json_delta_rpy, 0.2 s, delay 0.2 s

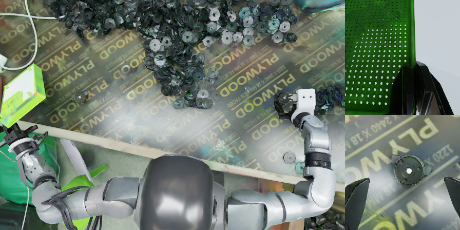R 311 -337 55, 61 9 -79, 14 -99 -1, 80. L 139 569 175, 72 69 -5, -68 72 8, 3. Camera 144 13 851, 10 6 -99, 12 -99 -5

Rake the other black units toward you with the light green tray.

{"right": {"grip": 0.99}, "left": {"position": {"x": -0.9, "y": -0.1, "z": -16.6}, "rotation": {"roll": -0.2, "pitch": -0.3, "yaw": 0.0}, "grip": 0.00}}
